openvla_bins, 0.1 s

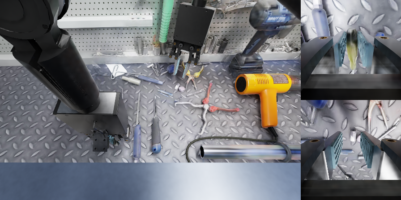R 109 -102 521, -9 74 67, 89 36 -27, 27. L -93 107 390, 0 50 86, -100 -1 1, 18. Base. Head 0 55. Camera 434, -1 -57 -82

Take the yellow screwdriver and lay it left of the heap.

129 129 130 128 128 128 85 128 131 128 128 128 128 0 128 128 128 128 128
